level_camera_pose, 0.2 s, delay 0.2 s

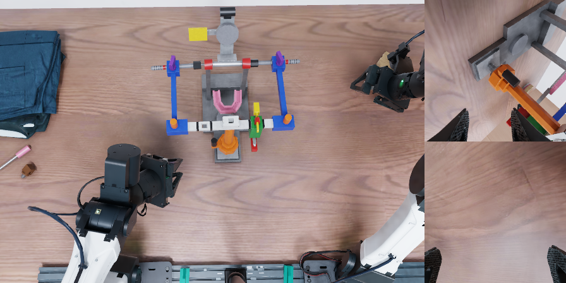R 384 803 415, -38 87 32, 86 46 -23, 82. L -79 768 211, 52 67 53, 4 -64 77, 32. Camera 891, 0 94 33, 100 0 0
R596701354462587532586546477082 L480692303552567553504436577032

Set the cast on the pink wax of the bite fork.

R621701370504595532584515448086 L480692303552567553504436577033
